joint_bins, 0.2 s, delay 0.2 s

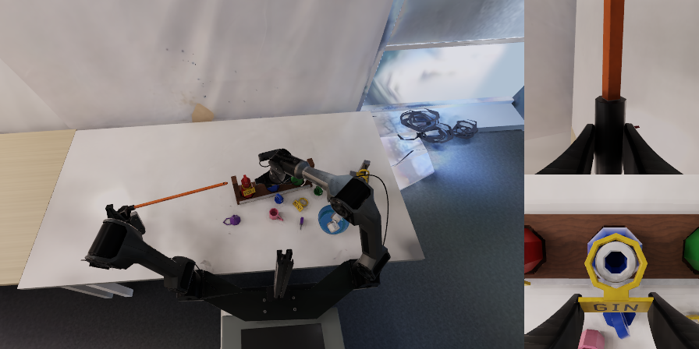R joints 43 115 -88 -6 57 32, 338 -22 105, 19 4 -98, 22 -98 0, 47. L joints 75 103 -34 86 -60 56, 250 536 119, 90 8 -43, -43 -10 -90, 20. Camera -183 39 1031, 52 -1 -86, -6 -100 -3

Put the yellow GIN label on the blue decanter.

130 127 134 125 121 131 110 128 128 128 128 128 128 0
